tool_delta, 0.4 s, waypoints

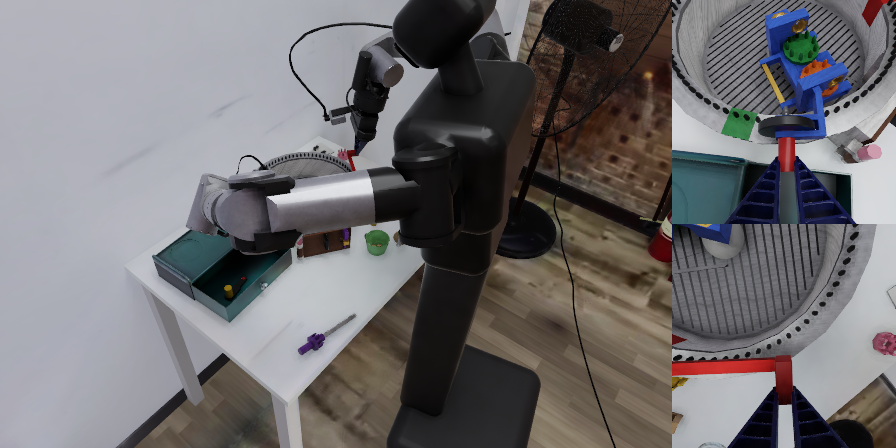R 65 887 1228, -24 97 0, -18 -5 98, 13. L -173 916 959, 33 71 62, 88 0 -47, 14. Camera 1044, 0 70 72, 100 -1 0

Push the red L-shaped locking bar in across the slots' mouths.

R590496516498503530487 L500500500500500500486
